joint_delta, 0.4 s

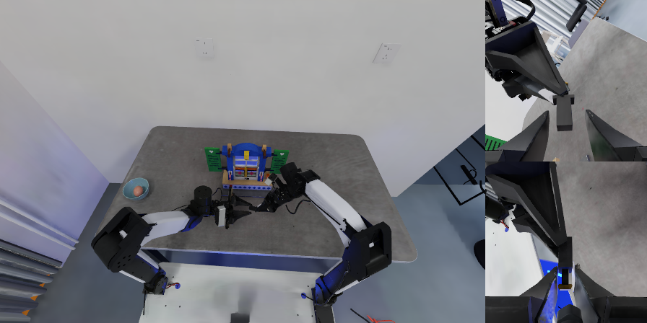R joints 25 91 75 -59 -46 -25, 246 -58 187, -18 72 -67, 75 -34 -56, 12. L joints -35 88 34 41 48 68, 248 -18 178, 11 -98 -16, -57 7 -82, 32. Camera -105 -5 890, 64 3 -77, 5 -100 1

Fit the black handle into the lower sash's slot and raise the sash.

R500500500499500500488 L501503500510502489468
